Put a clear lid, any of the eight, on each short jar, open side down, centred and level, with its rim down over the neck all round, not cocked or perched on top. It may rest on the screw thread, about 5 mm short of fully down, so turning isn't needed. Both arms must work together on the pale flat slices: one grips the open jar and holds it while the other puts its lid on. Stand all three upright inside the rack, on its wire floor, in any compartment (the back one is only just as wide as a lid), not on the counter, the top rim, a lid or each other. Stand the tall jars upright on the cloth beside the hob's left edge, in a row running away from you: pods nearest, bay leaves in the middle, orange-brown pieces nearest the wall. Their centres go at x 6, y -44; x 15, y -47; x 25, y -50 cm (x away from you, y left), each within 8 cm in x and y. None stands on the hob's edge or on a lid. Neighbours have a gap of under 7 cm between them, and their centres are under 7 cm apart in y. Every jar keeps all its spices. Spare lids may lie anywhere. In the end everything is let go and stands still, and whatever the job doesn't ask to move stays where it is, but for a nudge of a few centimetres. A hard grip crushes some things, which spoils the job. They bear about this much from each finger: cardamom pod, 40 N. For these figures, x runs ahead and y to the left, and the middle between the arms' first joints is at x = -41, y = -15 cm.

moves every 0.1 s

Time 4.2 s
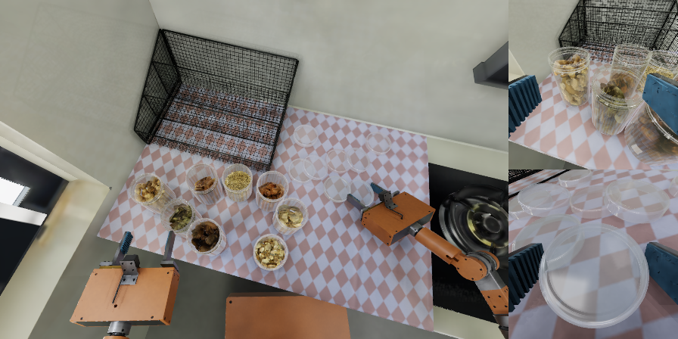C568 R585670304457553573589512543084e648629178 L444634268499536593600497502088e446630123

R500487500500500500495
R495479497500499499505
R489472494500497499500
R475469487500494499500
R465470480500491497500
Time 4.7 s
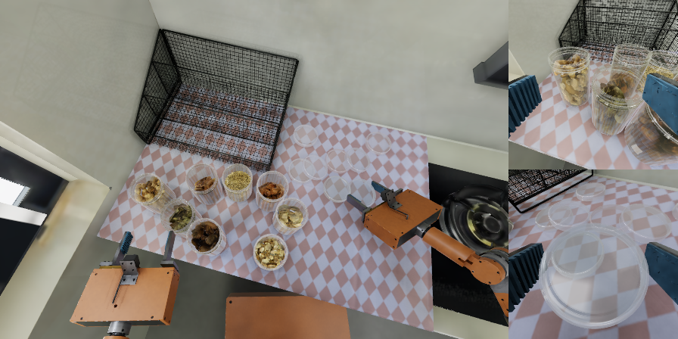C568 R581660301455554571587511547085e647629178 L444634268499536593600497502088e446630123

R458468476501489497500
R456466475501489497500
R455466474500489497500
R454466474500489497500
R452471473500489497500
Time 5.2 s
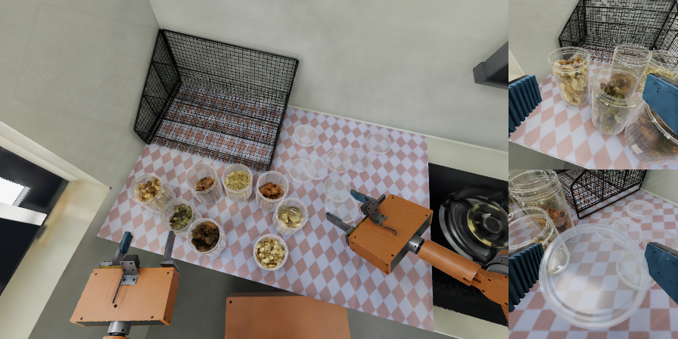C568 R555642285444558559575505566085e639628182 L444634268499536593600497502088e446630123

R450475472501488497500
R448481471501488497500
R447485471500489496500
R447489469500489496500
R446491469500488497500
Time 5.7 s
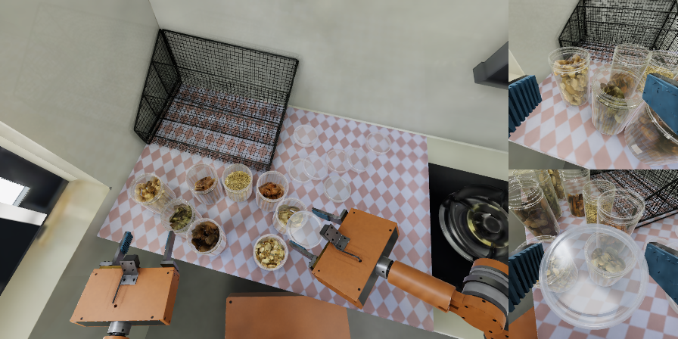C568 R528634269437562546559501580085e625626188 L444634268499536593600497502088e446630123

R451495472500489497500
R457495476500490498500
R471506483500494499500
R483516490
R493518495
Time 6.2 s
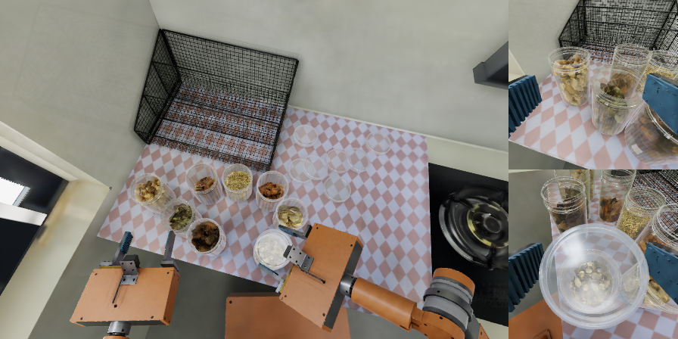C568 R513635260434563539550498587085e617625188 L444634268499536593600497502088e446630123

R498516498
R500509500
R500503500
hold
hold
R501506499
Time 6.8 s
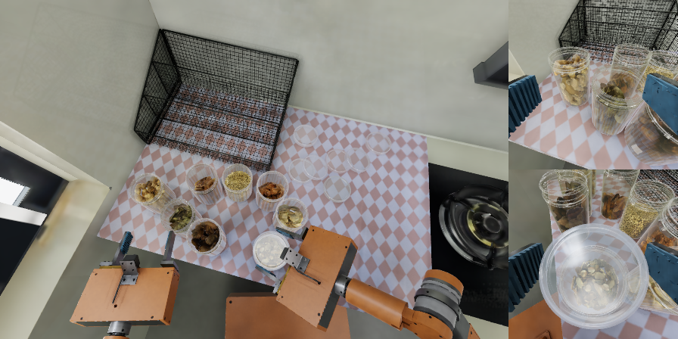C568 R511639260433563539550499587085e617626186 L444634268499536593600497502088e446630123

R502511499
R502513499499499500500
R502514499
R501512500
R500511500
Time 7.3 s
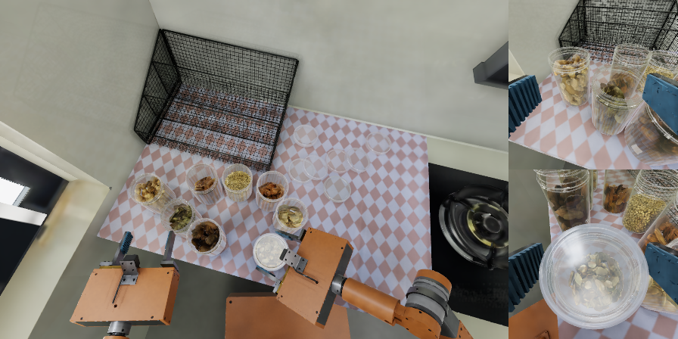C568 R512645259433563538549499587085e618627185 L444634268499536593600497502088e446630123

R500510500
R500509499
R500505499500500500514
R501502500
hold
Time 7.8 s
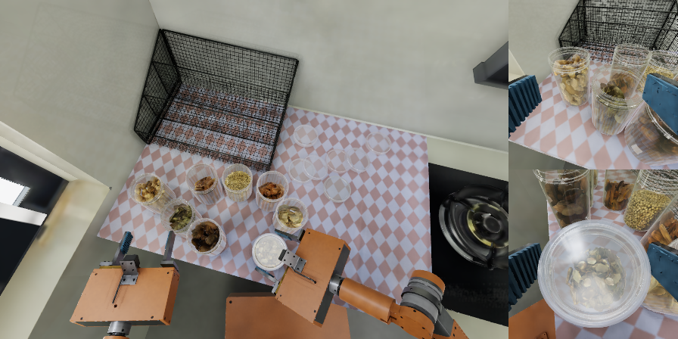C568 R512647259432563538549499587088e619627183 L444634268499536593600497502088e445630123

hold
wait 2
R504500497 L506499497499502500500
R509500495 L511498495498504501500
R514500493 L523495489497507502500
R516498491 L533494484496510502500
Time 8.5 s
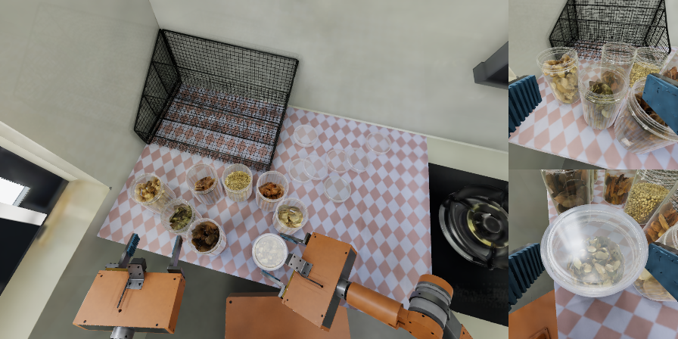C568 R516648257433564538549499587088e622628182 L451633265505539592600498495088e441630123

R517492490 L544495479494516503500
R519487490 L551496475492520504500
R518483502500503500500 L553497474492521504500
R517482513500506500500 L553498475492522504500e466498527
R514480532500512500500 L552502475492521504500e472499533
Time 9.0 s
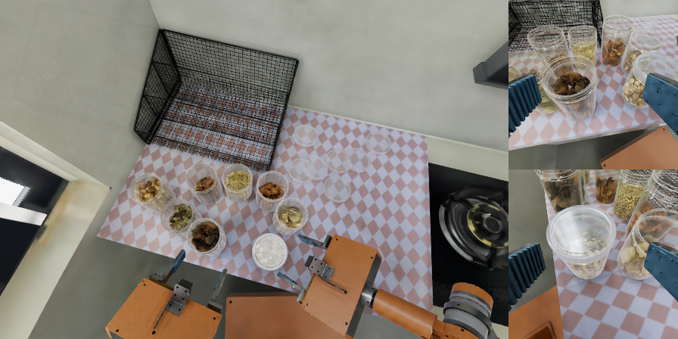C568 R526641258436564542555500584088e625629181 L479632251534554577591500459088e427629130

R512480547500517500500 L552503475492521505500
R508480550501519500500 L546509480493518504500
R507482548500520500500 L539511487495515503500
R497494539500511501500 L531518498497509502500
R489506532 L525520509499503500500
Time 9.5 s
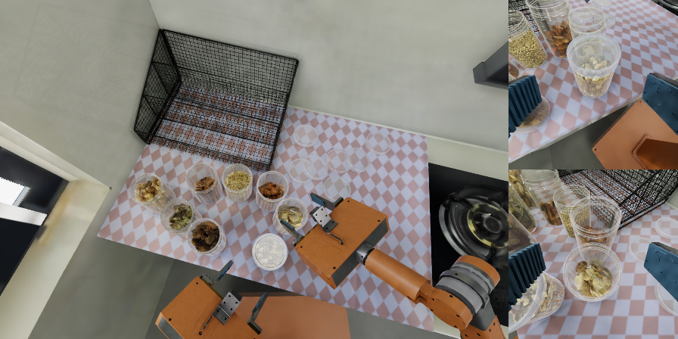C568 R529634281450564559576499565088e614624188 L499638244549563560578500437088e423630144

R491512521 L516517510
R492510512 L510510509e503501509
R495505505 L504504505e498500506
hold
hold
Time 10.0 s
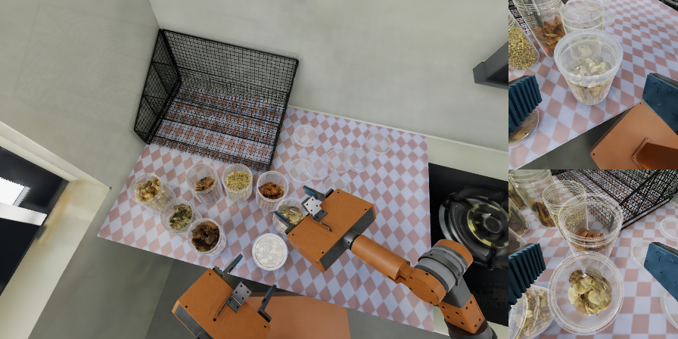C568 R526639287451564558576499565088e612622191 L504643248549563560578499437088e425630146

hold
R495503504
R490505509
R484511515
R481517520501500501500
R481520520
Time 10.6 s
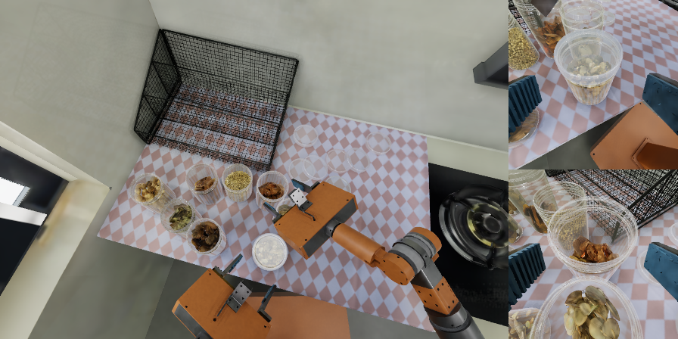C568 R519645295450563559576499565088e608619195 L504643248549563560578499437088e425630146

R483522519
R486517516
R490512512
R495506506500500500495
R498501501500500500495
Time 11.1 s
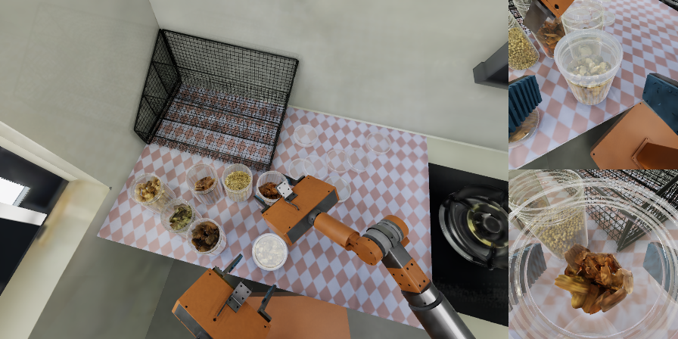C568 R514651301450563559576499565086e604615199 L504643248549563560578499437088e425630146

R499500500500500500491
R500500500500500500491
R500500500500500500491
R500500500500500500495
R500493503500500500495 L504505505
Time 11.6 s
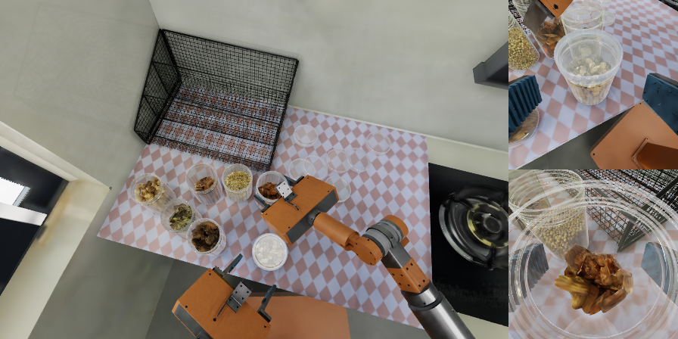C568 R514651301450563559576499565083e603615200 L504644248549563560578499437088e426631147

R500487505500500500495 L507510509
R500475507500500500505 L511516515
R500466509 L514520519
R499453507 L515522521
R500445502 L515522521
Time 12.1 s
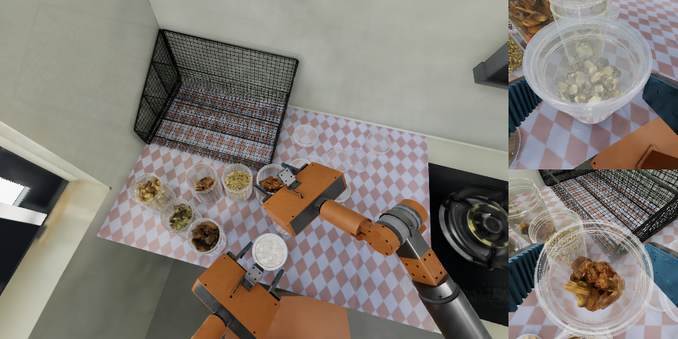C568 R514635303450564558576499565081e602611205 L511653257549563560578499437088e430632151

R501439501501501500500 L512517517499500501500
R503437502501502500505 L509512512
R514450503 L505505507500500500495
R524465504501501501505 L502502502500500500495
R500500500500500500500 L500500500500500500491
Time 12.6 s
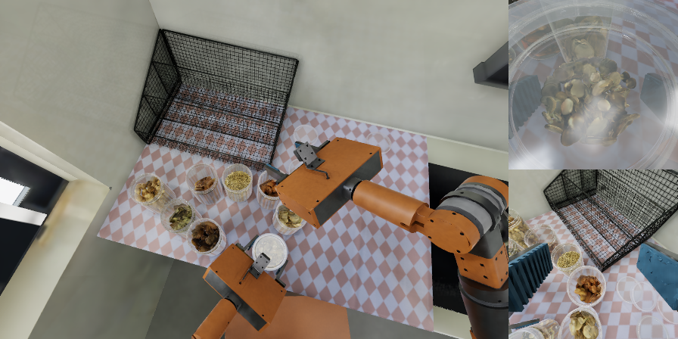C568 R518610304451563561577499564074e601605211 L514658261549565559578499437084e434632155

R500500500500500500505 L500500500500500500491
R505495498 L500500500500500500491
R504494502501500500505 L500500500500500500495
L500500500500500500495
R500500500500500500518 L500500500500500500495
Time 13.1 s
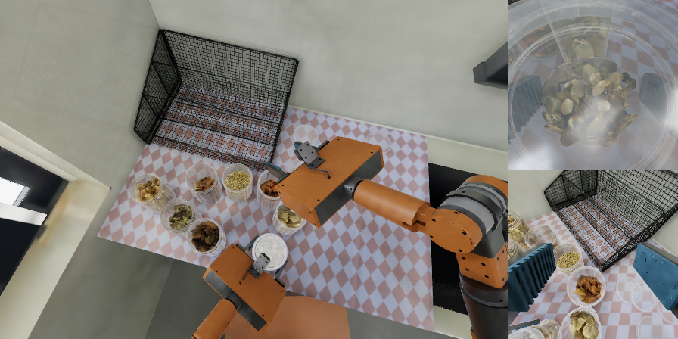C568 R518609304450563560577499564069e601605211 L514658261549565559578499437082e434632155

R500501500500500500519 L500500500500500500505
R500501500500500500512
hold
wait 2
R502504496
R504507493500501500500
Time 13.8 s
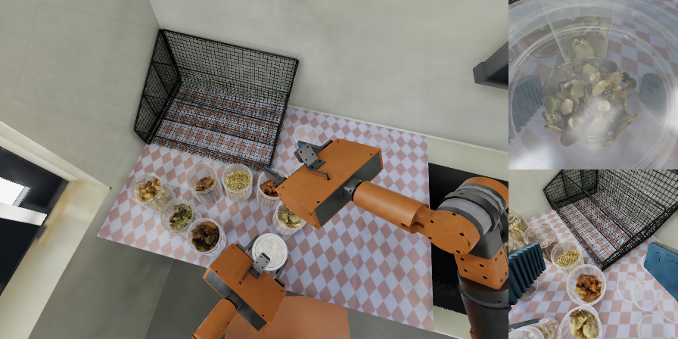C568 R519611303451563560577499564088e601607209 L514658261549565559578499437082e434632155

R508517484499502500500
R511523476499502500500
R516532469499503500500
R518536465500504500500
R515535469500503499500
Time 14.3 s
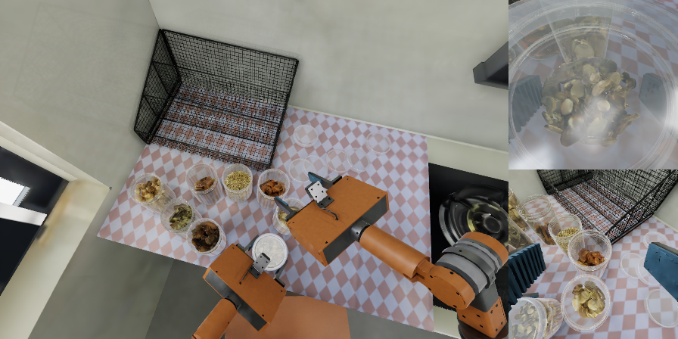C568 R526625289454564562580499560088e606618196 L514658261549565559578499437082e434632155

R511531476499503499500
R502528492
R494526505
R493519508
R494511507
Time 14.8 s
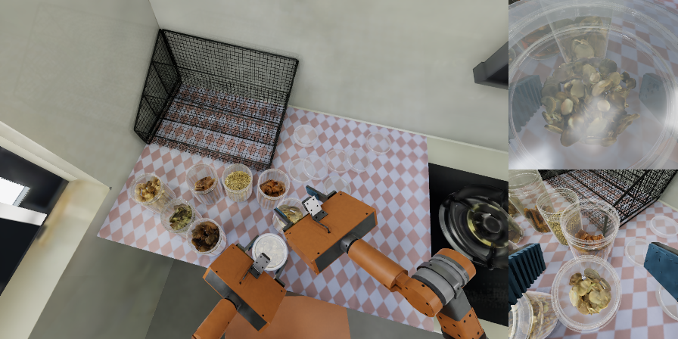C568 R526637288456564563582499558088e608622189 L514658261549565559578499437082e434632155

R497505505
R499501501
hold
hold
R495503505
R490507510
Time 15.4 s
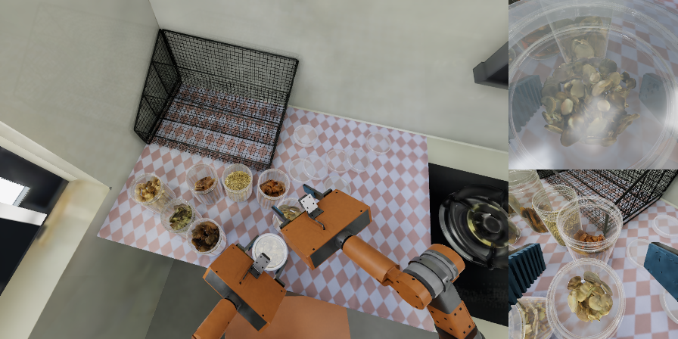C568 R525639289456564563582499558088e607622190 L514658261549565559578499437082e434632155

R486513515501499501500
R483518519
R484522520
R484521521
R488517517
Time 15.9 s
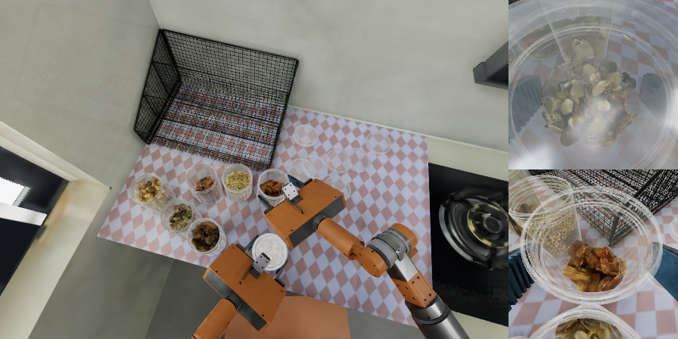C568 R517649300455563563581499558088e603617196 L514658261549565559578499437082e434632155

R491512512
R495505506500500500495
R498501502500500500495
R499500500500500500491
R500500500500500500491
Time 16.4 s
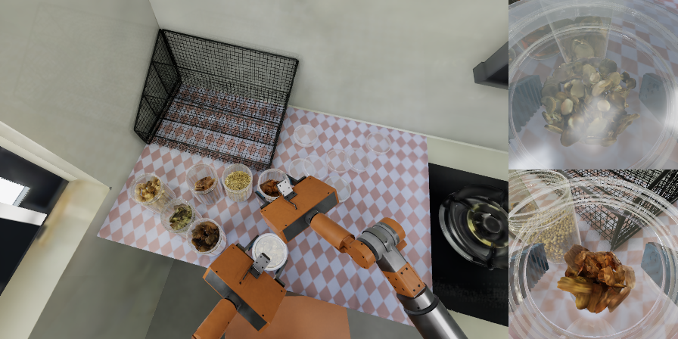C568 R515652302455563563581499558083e601615198 L514658261549565559578499437082e434632155

R500500500500500500491
R500500500500500500495
R500493503500500500495
R500486505500500500495
R500475507500500500505
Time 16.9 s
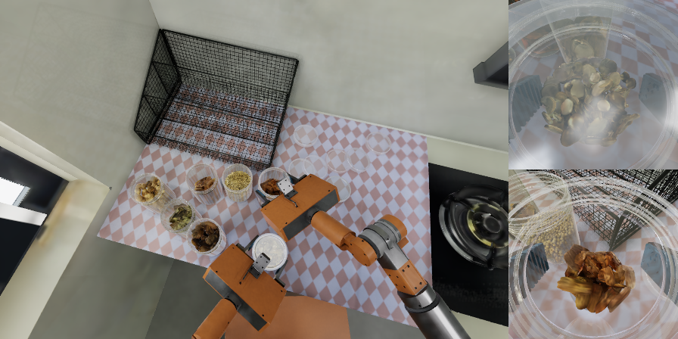C568 R515649303456565563581499558082e600614200 L514658261549565559578499437082e434632156

R500467508
R499454506 L500494500
R499445503 L500488500
R500439502501501500500 L500476501
R503437502 L500468501
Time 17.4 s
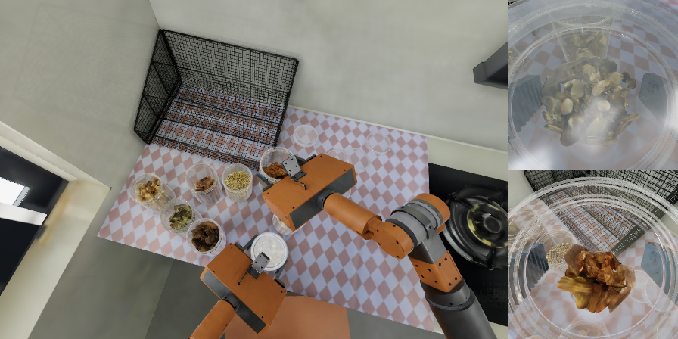C568 R515623305457565563582499558082e598608206 L513652261548565559578499437082e434632159

R513450502 L501457501
R524465503501501501500 L501449501501499500500
R539488503501505501500 L501445507
R552504505500508500500 L501445511501498499500
R559517504499507500500 L498455526501496499500
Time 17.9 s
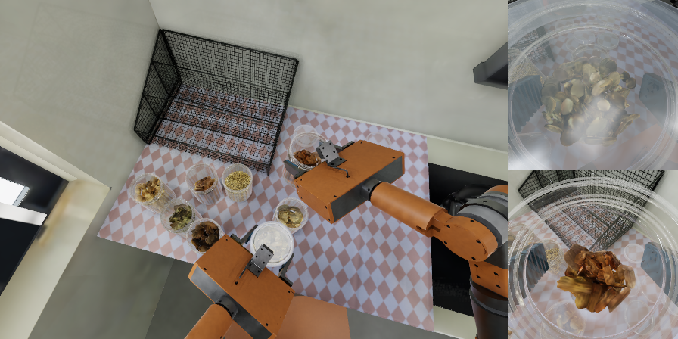C568 R533612306460564566585499552082e604609207 L513626264547565560579499439082e440630174

R561521505500506500500 L496467538501494499500
R563525505500506500500 L492482551501491500500
R562524504500506500500 L492491558501490500500
R562524504500506500500 L491497560500490500500
R562524504500506500500 L491499561500491500500
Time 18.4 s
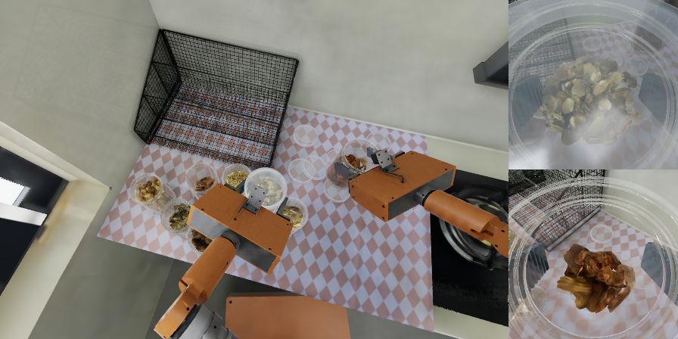C568 R564624309467563570590499543082e622619200 L508621292536565567588500453082e447623193

R563524504500506499500 L491499561500491500500
R563524503500506499500 L491499560500491500500
R563524503500506500500 L491498560500491500500
R563524504500506500500 L491498560501491500500
R560523504499506500500 L492499554501491500500
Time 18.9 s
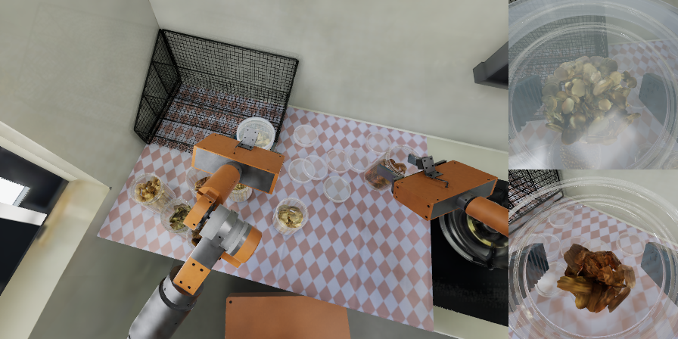C568 R593634312474562574594499534082e638624192 L504622320526565572594500467082e453614208

R558523503499506500500 L493501547500491500500
R543524502500505500500 L496510532500495499500
R529526501500503499500 L498519519
R514525500 L498521508
R504524499 L499517502
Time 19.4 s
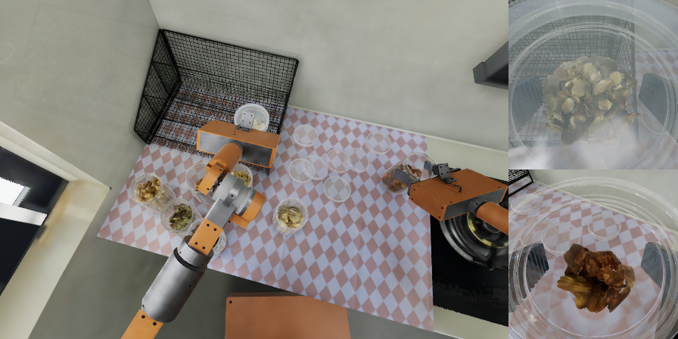C568 R612646313479563575596499528082e647626186 L501628335520565573597499474082e456609214

R500519499 L500509500e505503496
R500514499 L500502500e505501498
R500507500500500500514
R500502500500500500506
hold
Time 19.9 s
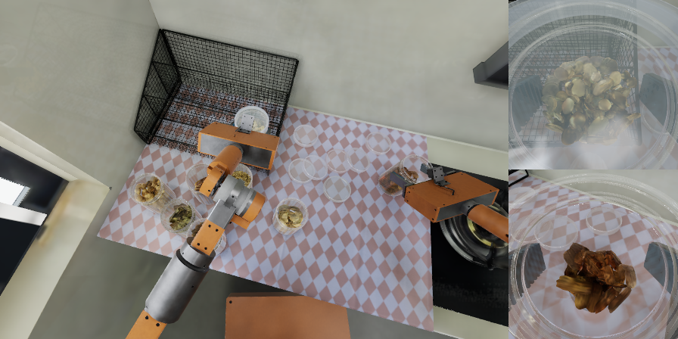C568 R613652314479562575596499527088e647627184 L501631335520565573597499474082e458610213

hold
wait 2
R501498495 L501505501
R503496490 L502510503
R504492485 L501519502
R505489483 L500526501
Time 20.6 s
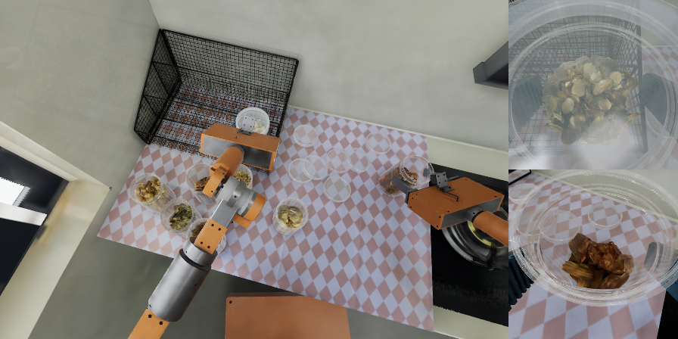C568 R613651309479563575596499528088e648628181 L502634337521564574597499474082e458610212

R505477479 L500530499
R505468475 L500532499
R493462480502498501500 L499527499
R481461486503496501500 L499520499
R463471489503494502500 L500515499
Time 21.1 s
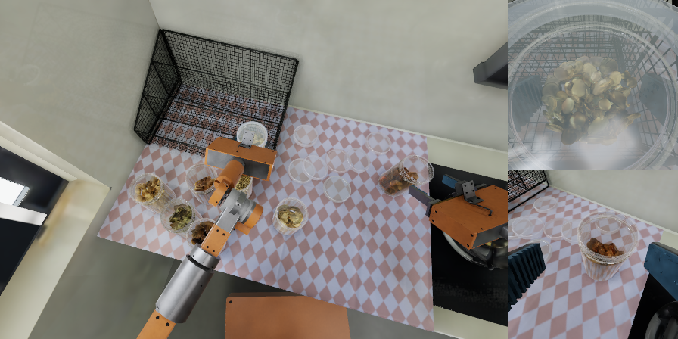C568 R610634298476561575595499531088e649629177 L502649336520565573597499474082e458613209

R448480490504493502500 L500511499
R445497490504493502500 L500506499500500500514
R447510490504494502500 L500502500500500500506
R457532490504493502500
R465548491505492502500
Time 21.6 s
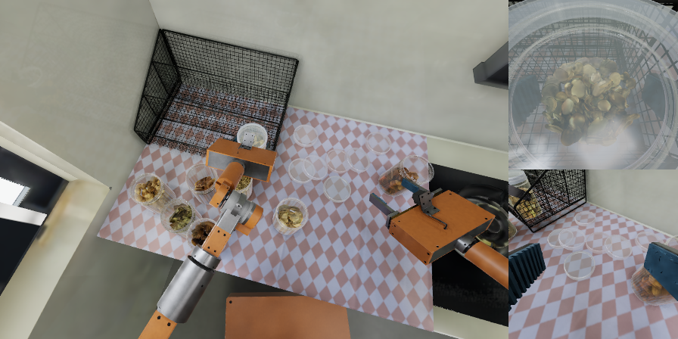C568 R585634294464553577591500542088e641631173 L502651336521564574597499474087e459613208

R477560493503492501500
R483562495503493501500
R486552506502496501500
R484542515
R487522518
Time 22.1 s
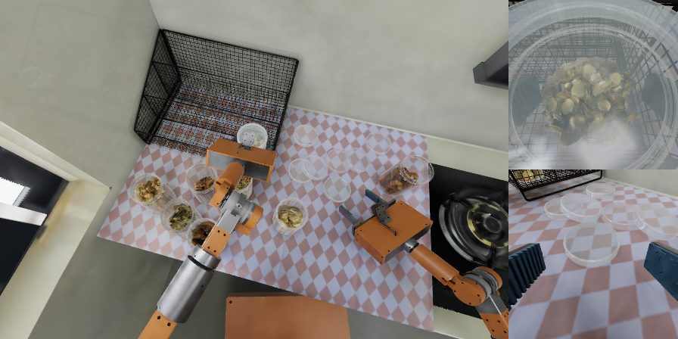C568 R576665296457549575586499550088e644632169 L502651336521564574597499474087e459613208

R491510514
R495505507
R498501502
hold
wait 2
R497503506 L498498495
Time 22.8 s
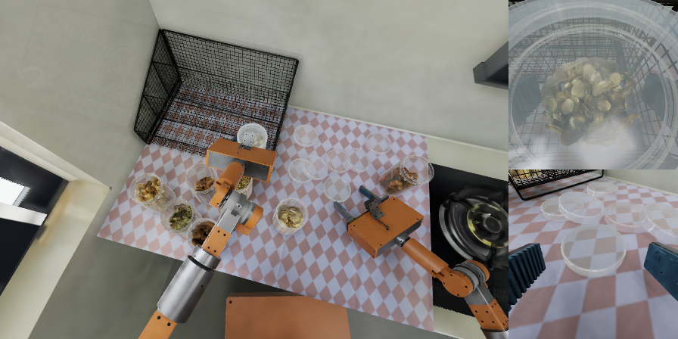C568 R573666299456549575586499550088e642631174 L502650336521564574597499474087e458614208

R494507511 L497497490
R491510516 L496494487
R489512519 L496492485
R490509517 L495482479
R492507514 L494474474
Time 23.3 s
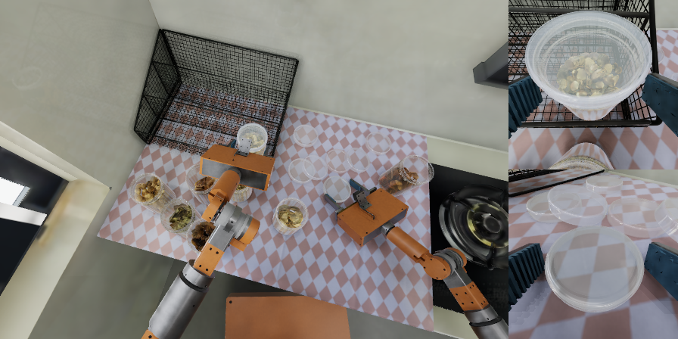C568 R569671307456549576586499550088e639629181 L500643327520564574597498474087e456618201

R496504508500499500495 L499475464504502498500
R498501502500499500495 L504480455508505497500
R500500500500500500491 L508490446510507495500
R500500500500500500491 L511493442512508494500
R500500500500500500491 L512495439512508494500
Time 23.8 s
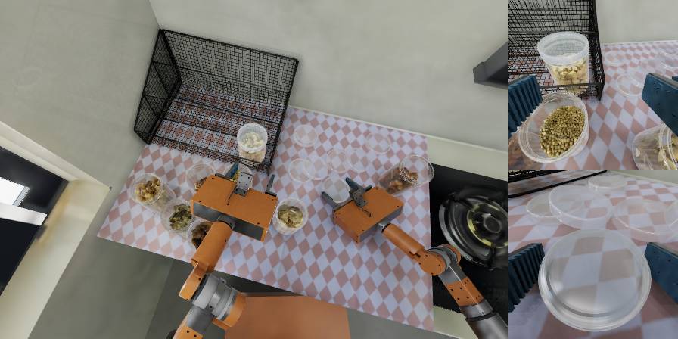C568 R567672308455549575586500551085e638628184 L503634305532550581594497465087e449629180

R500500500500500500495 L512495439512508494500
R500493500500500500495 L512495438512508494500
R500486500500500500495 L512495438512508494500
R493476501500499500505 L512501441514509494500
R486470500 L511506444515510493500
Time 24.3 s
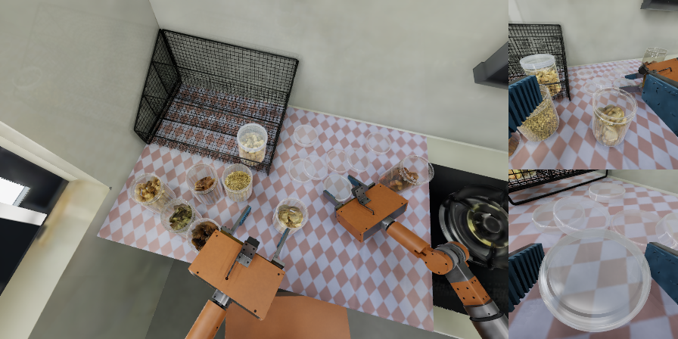C568 R566666308456550574585499552085e636628184 L511628272551518584586498448087e440633143

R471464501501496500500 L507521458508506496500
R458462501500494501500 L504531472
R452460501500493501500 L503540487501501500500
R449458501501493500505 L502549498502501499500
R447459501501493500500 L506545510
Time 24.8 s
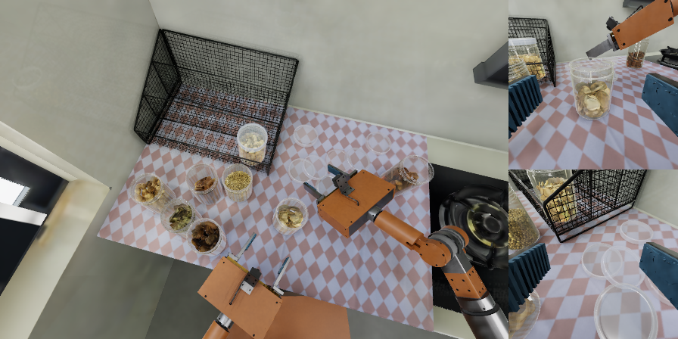C568 R544646308448550569579499561079e625625191 L514648262555513582583499444087e439632130

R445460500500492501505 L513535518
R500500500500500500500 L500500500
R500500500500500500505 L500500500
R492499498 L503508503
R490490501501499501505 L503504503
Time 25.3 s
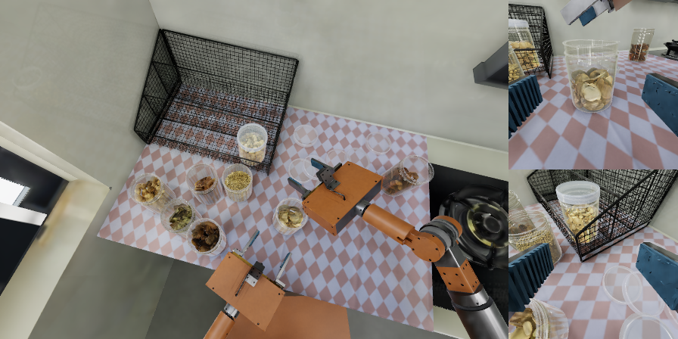C568 R534638308443549567576499565074e619622196 L515654265555513582583499445087e443633132

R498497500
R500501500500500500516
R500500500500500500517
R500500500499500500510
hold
